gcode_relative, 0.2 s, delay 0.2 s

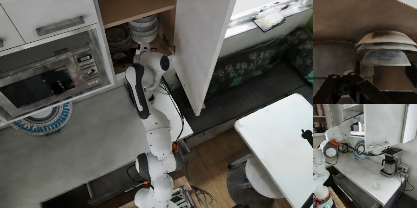R 739 -100 600, 80 44 -40, -49 87 -2, 70. Camera -164 77 1529, 48 -22 -85, -41 -91 0

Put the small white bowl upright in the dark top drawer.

G91 G1 X-14.1 Y-8.6 Z4.5 A0.0 B0.2 C0.0 S29.7
